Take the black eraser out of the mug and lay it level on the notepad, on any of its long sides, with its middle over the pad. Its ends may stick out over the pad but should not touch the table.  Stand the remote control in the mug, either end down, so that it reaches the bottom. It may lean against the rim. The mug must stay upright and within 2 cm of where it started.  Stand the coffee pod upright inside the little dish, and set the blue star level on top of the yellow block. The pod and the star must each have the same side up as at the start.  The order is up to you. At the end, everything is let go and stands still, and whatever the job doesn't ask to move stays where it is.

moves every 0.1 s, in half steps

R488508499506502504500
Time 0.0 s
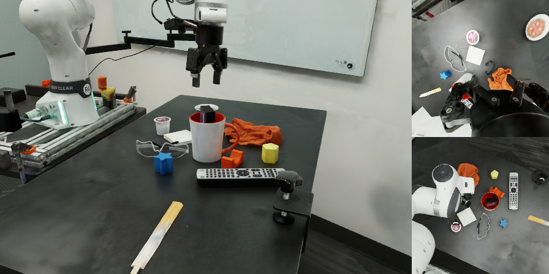C522 R500558486494600493564510577088e407427512

R476516501510504509500
R442538505523510519500
R411554509534514528500
R389568512546518533500
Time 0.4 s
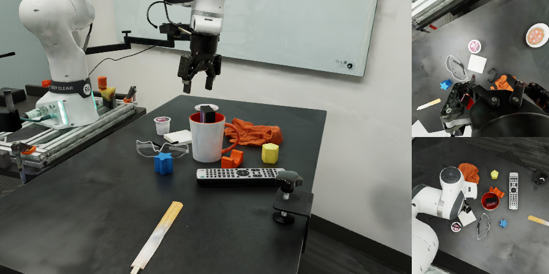C522 R492563488484599504567508574088e409428510

R379572513550520533500
R385568515548518531500
R395560518544518529500
R417542519537514522500
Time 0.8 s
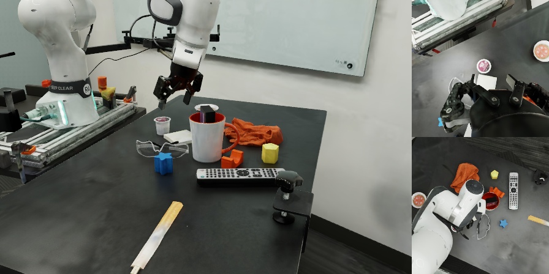C522 R474574489470592527573503568088e414429506

R437528520529510516500
R463512516520506507500
R481500511512504503500
R493494510508502500500
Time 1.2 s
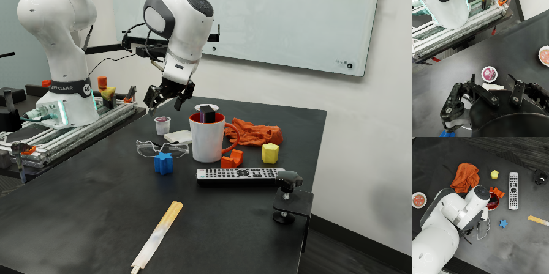C522 R468578491467588535575502566088e418431503

R498490508506502500500
R498490506506502500500
R498490506506502500500
R498492504
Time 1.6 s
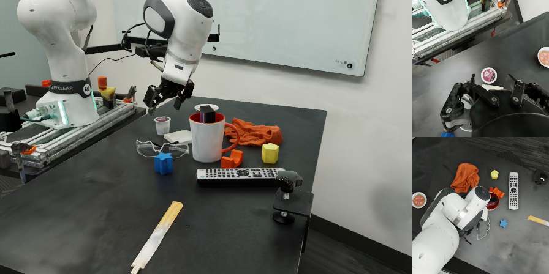C522 R468577492466587537575501566088e418431503

R500492500
R502492498
R502494498
R502494498
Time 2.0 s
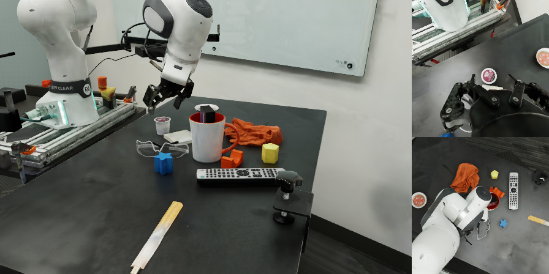C522 R468577491467586538575500566088e417431503

R502496498
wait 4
R498514504
R496528508
R491546512
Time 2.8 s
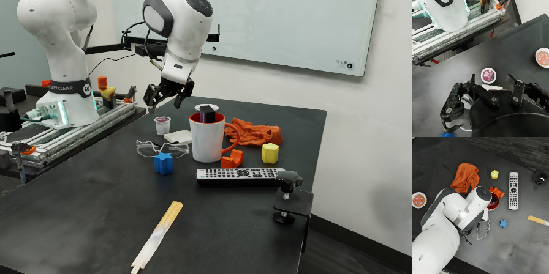C522 R468577492467586538576500566088e417431503

R489562513
R489566511
R489560511
R493546510
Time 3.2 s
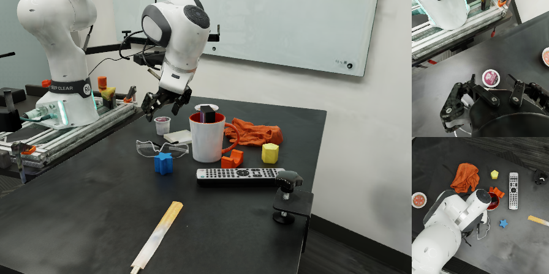C522 R466583493466586539576500565088e421432502

R498532508
R502522506
R504518506
R504518506496500496460
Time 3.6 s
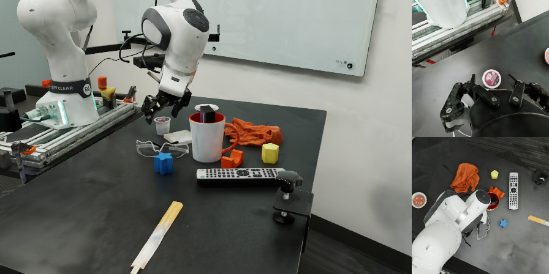C522 R466584493467586539576500565086e422433501

R502516506496500498460
R498512504498500500460
R498506502498500500460
R500502500500500500460
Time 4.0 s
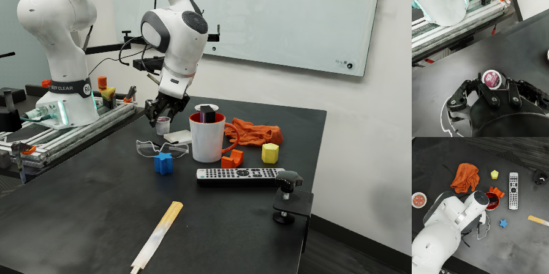C522 R465586494467587538576500566054e423433501

R502500500500500500460
R502500500500500500460
R502500500500500500460
R502500500500500500460
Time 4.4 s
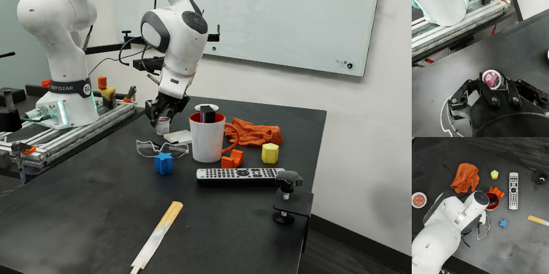C522 R465586494467587538575500566051e423433502

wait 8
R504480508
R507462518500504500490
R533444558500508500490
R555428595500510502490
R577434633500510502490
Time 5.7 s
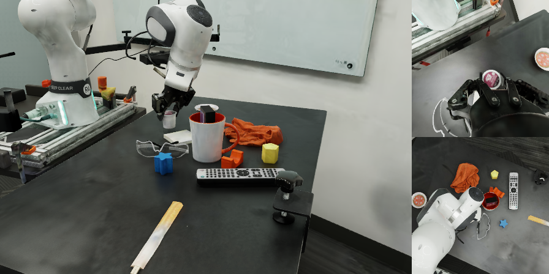C522 R472582502470587539577499563051e421432505

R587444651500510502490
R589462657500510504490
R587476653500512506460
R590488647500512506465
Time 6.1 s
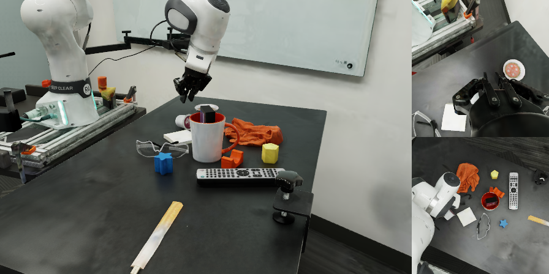C522 R485576528472587540580498560023e422432511

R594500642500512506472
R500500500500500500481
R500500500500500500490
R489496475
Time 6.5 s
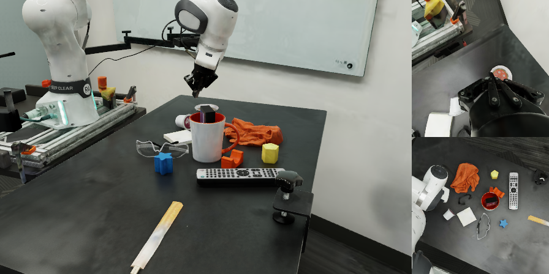C522 R490576538472587541581498559000e426433513

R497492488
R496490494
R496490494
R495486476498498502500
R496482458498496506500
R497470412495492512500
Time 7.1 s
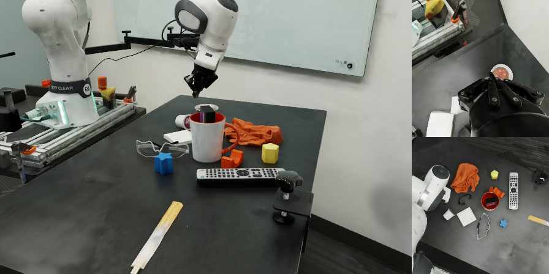C522 R490576535471587540580499559000e426433512

R495458374493488518500
R499454342493488522540
R502458326493488524540
R499492342492486528540
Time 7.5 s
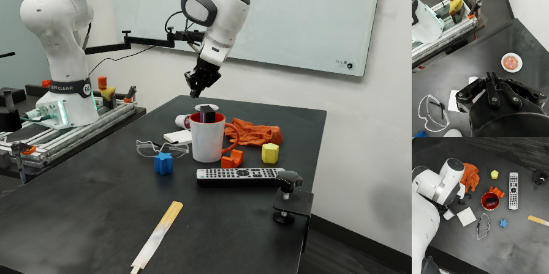C522 R491570514463586535577507563016e427434508

R498526362492484530540
R494548403494484528540
R490554437495486526540
R490538461497488520540
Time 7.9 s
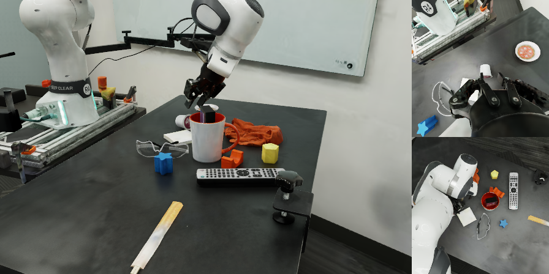C522 R490576502453583531573516567050e434439503

R494518474497492514532
R495500478497494510524
R495490480498494508515
R493488480498496506507
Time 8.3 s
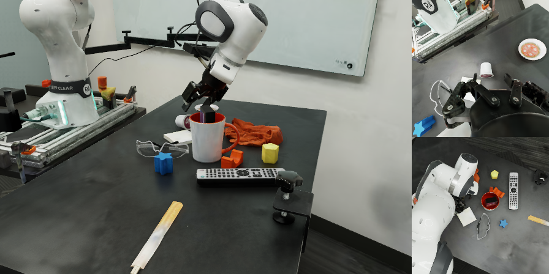C522 R490578501451582530571518568078e438441502

R493490480498496506500
R493492484498498506500
R495496488
R496500492
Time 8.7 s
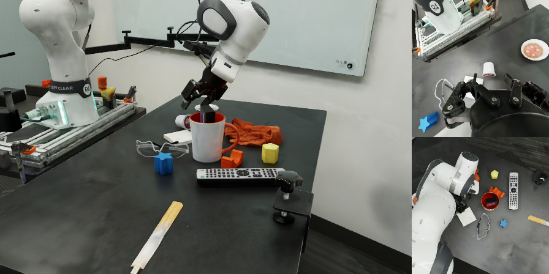C522 R489576499448581528570520569078e438441502

R498502496
hold
hold
hold
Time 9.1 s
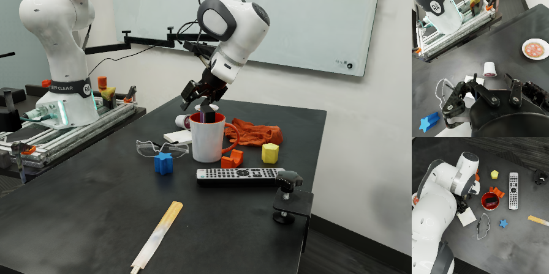C522 R489577498448581528570521569078e438441502

hold
hold
hold
R498516508
R493532514500502500500
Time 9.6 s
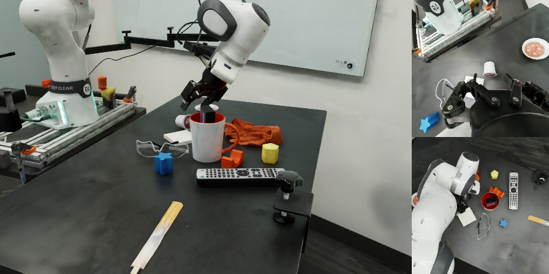C522 R489577498448580528570521568078e439442502

R487552517
R483568517500504498500
R481566515
R479558513
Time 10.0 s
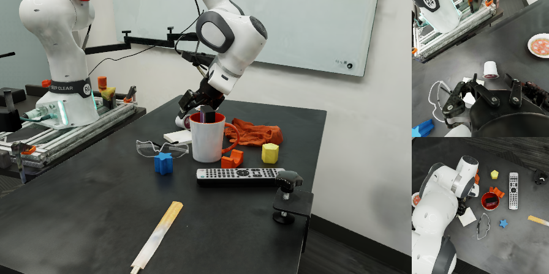C522 R486585499446579529570523568078e442444501

R485536511500502494500
R493520510500502494500
R498508508502502494500
R500504508502502492500
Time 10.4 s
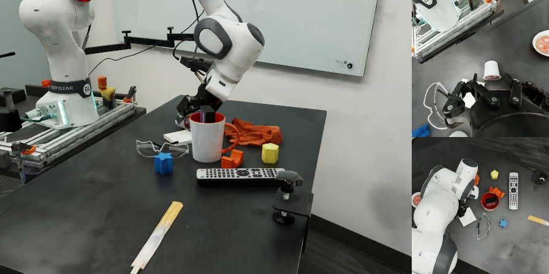C522 R485588500446579529570523568078e443445501

R500504508502502492460
R500504508502502492460
R498502508502502494460
R498498508502502496460
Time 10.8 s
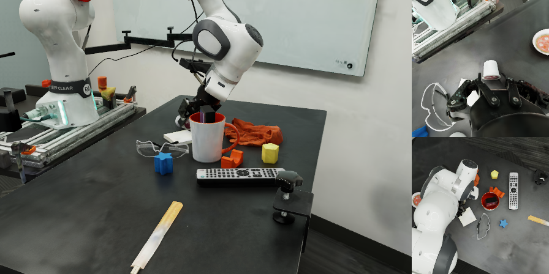C522 R485589500448580529571522567054e443445501

R498496506502500496460
R500494504502500498460
R498494502500500498460
R500496500500500500460
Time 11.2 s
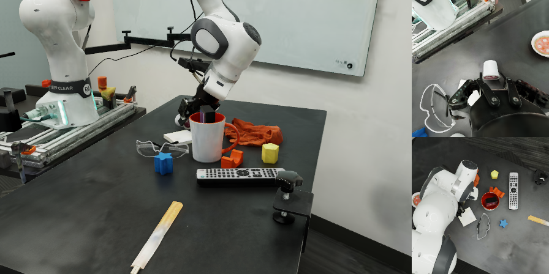C522 R485588501449581530571521567051e442444501

hold
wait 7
R498482504496500496490
R498464508490500491490
R505440526475498477490
